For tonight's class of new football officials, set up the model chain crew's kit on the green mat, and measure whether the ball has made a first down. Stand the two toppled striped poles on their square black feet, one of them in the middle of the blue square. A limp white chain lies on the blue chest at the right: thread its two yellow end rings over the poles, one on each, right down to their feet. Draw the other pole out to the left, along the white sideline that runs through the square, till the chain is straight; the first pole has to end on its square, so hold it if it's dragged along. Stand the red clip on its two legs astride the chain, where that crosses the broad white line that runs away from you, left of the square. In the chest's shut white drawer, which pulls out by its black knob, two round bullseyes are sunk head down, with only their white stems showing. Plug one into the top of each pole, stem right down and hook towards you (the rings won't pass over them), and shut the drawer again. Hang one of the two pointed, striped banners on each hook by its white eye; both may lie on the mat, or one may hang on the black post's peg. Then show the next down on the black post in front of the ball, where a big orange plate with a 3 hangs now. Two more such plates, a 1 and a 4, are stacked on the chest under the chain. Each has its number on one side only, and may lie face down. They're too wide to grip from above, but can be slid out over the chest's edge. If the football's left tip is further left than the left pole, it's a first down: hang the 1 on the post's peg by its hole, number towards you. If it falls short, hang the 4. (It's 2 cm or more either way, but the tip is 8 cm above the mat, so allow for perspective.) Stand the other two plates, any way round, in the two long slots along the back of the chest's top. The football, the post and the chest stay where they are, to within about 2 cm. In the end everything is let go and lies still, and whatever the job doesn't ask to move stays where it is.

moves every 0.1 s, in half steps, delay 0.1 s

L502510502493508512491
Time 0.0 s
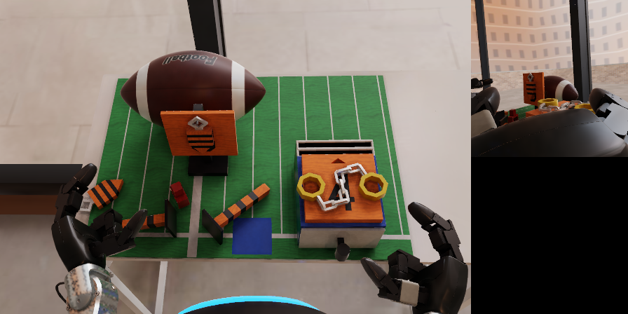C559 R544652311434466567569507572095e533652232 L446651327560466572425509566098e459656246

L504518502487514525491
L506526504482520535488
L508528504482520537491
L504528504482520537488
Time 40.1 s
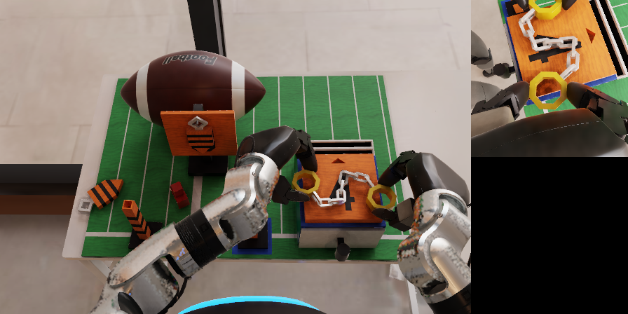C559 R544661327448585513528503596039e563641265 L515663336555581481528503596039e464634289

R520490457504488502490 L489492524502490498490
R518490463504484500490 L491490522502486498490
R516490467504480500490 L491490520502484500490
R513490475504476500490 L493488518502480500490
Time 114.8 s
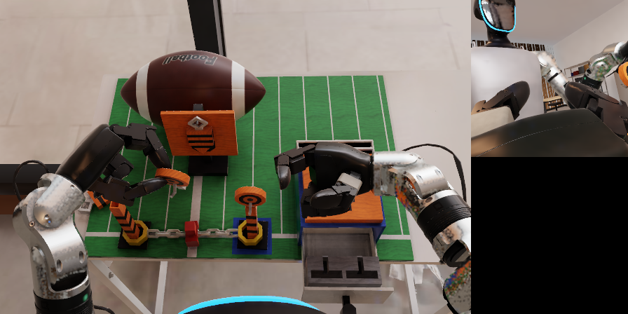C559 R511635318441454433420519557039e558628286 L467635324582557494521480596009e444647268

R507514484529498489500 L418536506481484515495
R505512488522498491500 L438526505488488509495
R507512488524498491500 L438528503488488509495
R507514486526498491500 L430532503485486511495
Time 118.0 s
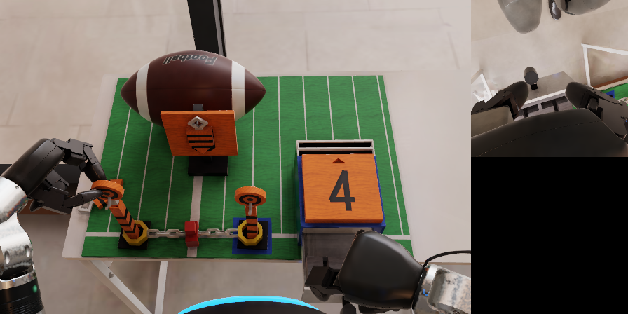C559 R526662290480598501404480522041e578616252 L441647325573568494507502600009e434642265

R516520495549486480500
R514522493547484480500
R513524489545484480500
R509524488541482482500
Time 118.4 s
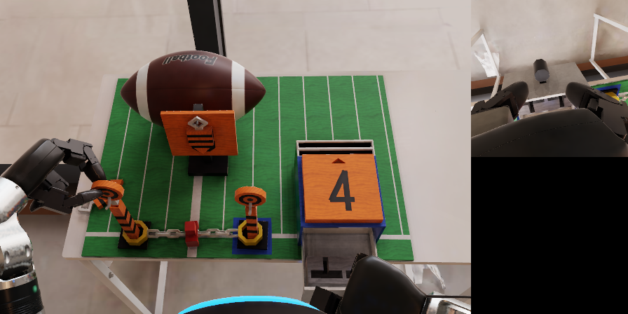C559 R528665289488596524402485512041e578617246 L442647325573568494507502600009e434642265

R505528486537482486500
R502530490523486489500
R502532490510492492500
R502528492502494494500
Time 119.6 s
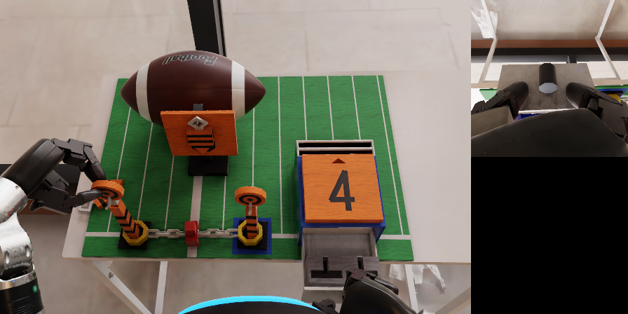C559 R529673291494588547400494498041e576625243 L442647325573568494507502600009e434642265

R501508488
R501508488
R498506490
R500504492
R500502496
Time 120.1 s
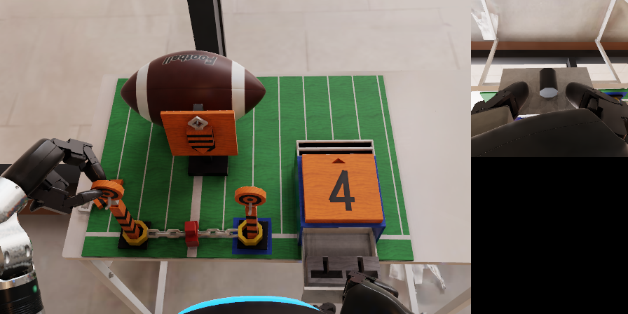C559 R529674290494588546400494498041e576625243 L442647325573568494507502600009e434642265

hold
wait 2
L498504502
L494506502
L494506502
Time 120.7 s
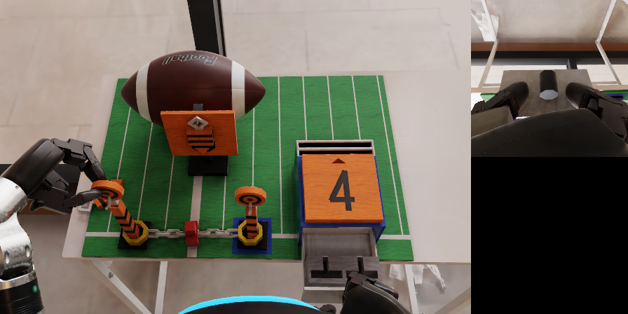C559 R529674289494589546400494498041e576625242 L441647325573569494507502600009e434642265

L494506502
L498504502
hold
hold
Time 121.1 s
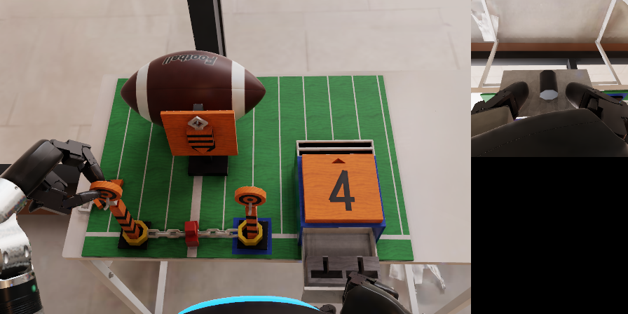C559 R529674289494589546400494498041e576625242 L441648325572569494506502600009e434642265

hold
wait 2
L502504500
L502508500
L502514500
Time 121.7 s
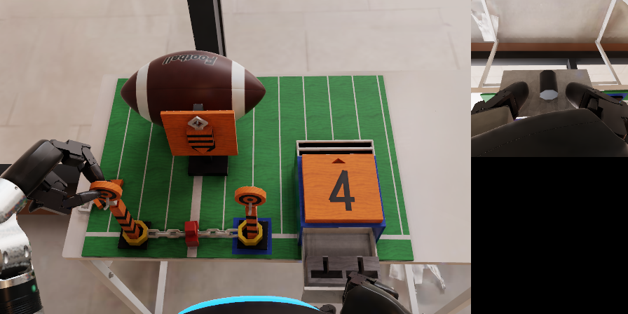C559 R529674289494589546400494498041e576625242 L440648325572569494506502600009e434642265

L502518500
L502516500
L502518500
L502518500
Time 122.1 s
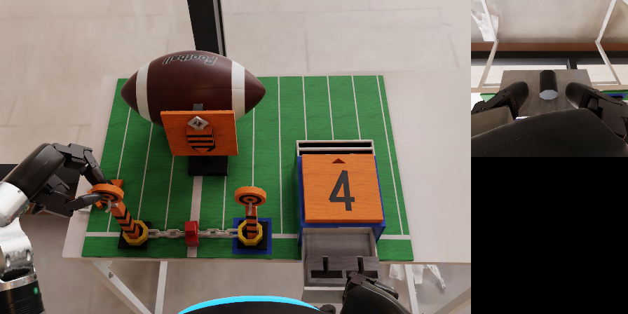C559 R529674289494589546400494498041e576625242 L440651325572569494506502600009e434643264

L504516500
L502512500
L502512498
L502508498
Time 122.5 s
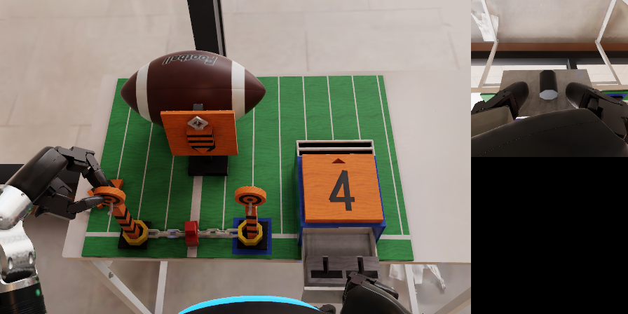C559 R529674289494589546400494498041e576625242 L441653325572569494506502600009e435643264

L502506498
L502506498
L502506498
L502506498
L500500500500500500495
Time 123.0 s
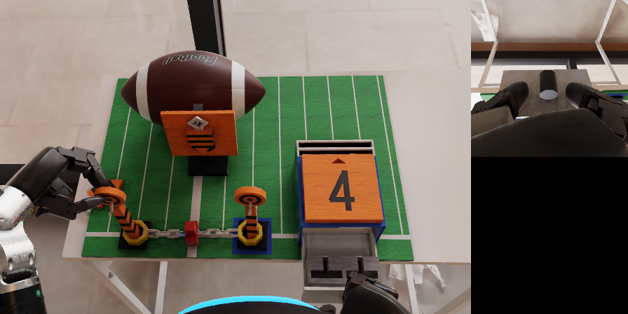C559 R529674289494589546400494498041e576625242 L441653325572569494507501600009e435644264

hold
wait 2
R500500500500500500460 L500500500500500500537
R500500500500500500460 L500500500500500500537
R500500500500500500470 L500500500500500500531
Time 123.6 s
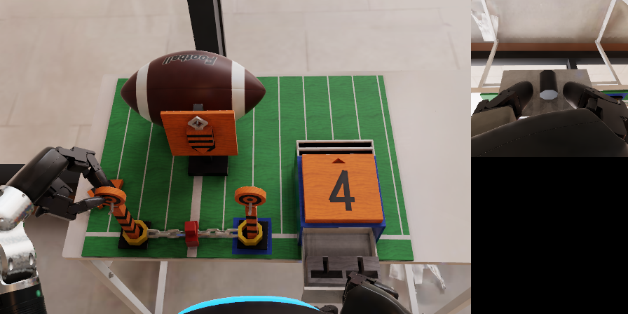C559 R529674289494589546400494498033e576625242 L441653325572569494507501600010e435644264

R500500500500498500486 L500498500500500500520
R500500500500500500486 L500498500500500500514
R500500500502500500486 L500498500500500500510
L500498500500500500508
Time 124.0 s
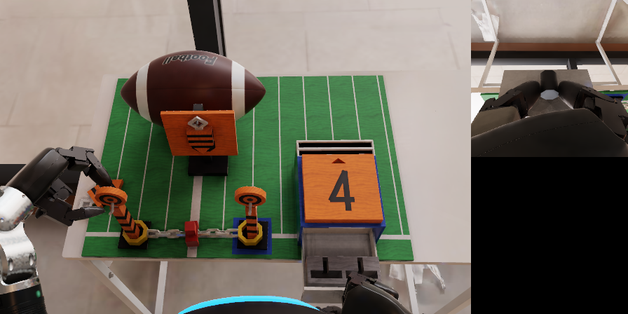C559 R529674289494589546400495498018e576625242 L441653325573569494506501600033e435644263

L500498500500500500507
L500498500500500500506
L500498502502500500506
R499500530 L482478503502500500505
R499500558 L464456502502500500505
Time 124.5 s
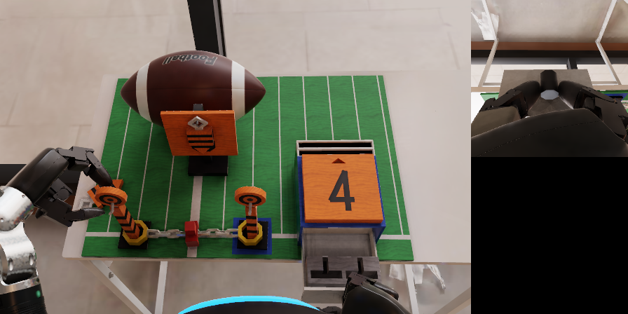C559 R529674290494588547400495497018e576625243 L440653325572569494506502600035e435643264

R501500576 L462456502500500500505
R501502568 L474468501500500498505
R500502550 L486482499500500498505
R500502540 L492488500500500498505
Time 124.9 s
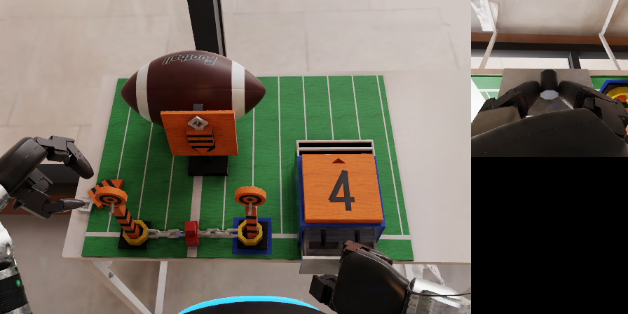C559 R529674302495588548400496496018e574629251 L435647326572569494506502600036e432640266

R500502534 L496494502502500498505
R501502532 L498496502502500498505
R501502528 L498496502502500500505
R499502516 L498496502502500500505
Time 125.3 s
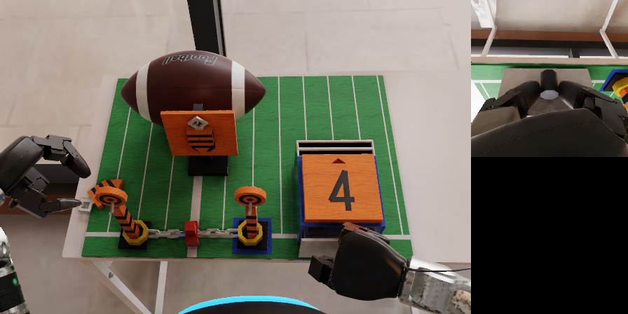C559 R529674308495588548400496497018e573631256 L435646326572569494507502600036e431639266

R499502512 L498496502502500500505
R499500512 L498498502500500500505
R499500516 L498498500500500500505
R499500518 L500500500500500500505
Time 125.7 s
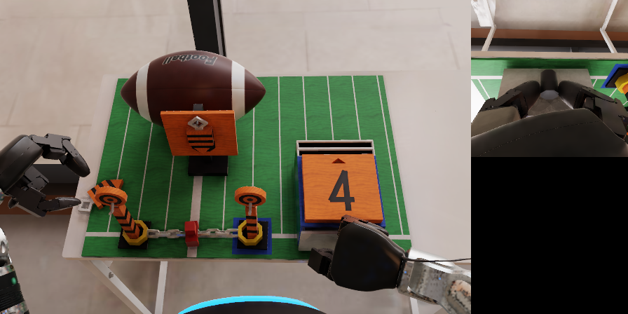C559 R529674311495588548400496497018e572632258 L434646326572569494507501600036e431639266

R499502516 L500500500500500500505
R499502512 L500500500500500500505
R502500510 L500500500500500500505
R504500508 L500500500500500500505
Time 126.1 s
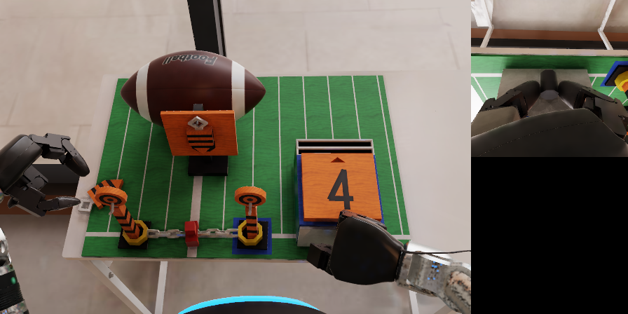C559 R529674312493588547400495495018e572632260 L434646326572569494507501600036e431639266

R504500508 L500500500500500500505
R504500508 L500500500500500500505
R504500508 L500500500500500500505
R504500508 L500500500500500500505
R504500508 L500500500500500500505
R504500508 L500500500500500500505
R504500508498502500526 L500500500500500500505
R504500508498502500526 L500500500500500500505
R504500508498504500522 L500500500500500500505
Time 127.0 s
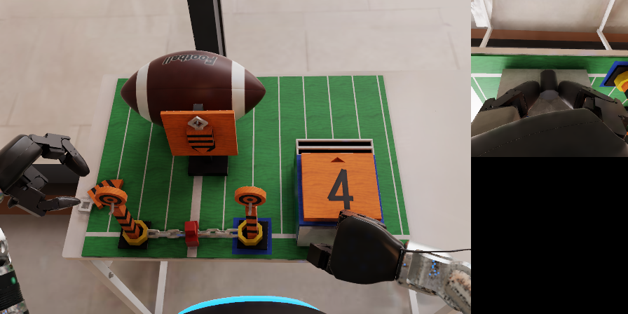C559 R529675313493588546400495495022e572632260 L434646326572569494507501600036e431639266

R500494508502502500514 L500500500500500500505
R500494508502502500509 L500500500500500500505
R502494506502502500507 L500500500500500500505
R500496504502502500506 L500500500500500500505
